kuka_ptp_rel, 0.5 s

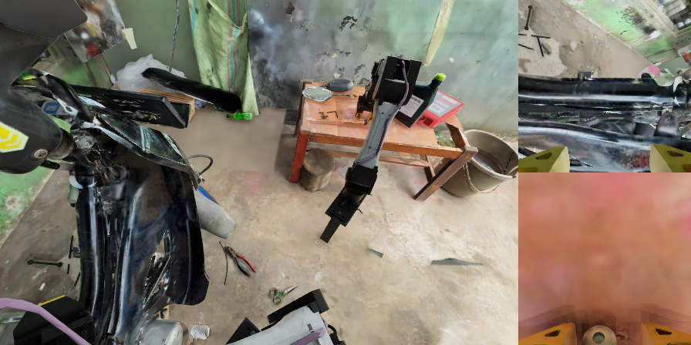R joints -70 129 100 -59 0 -3, 152 -715 404, 2 -2 -100, -92 -39 -1, 31. L joints 60 54 89 -79 48 -21, 188 388 784, 89 5 -45, 41 -53 74, 39. Camera -28 231 1151, 38 -45 -81, -76 -64 0

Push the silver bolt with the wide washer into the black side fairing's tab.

R: PTP_REL {A1 0.47, A2 -0.09, A3 0.03, A4 -0.15, A5 -0.05, A6 0.48}
R: GRIP(28.1)
L: GRIP(40.1)
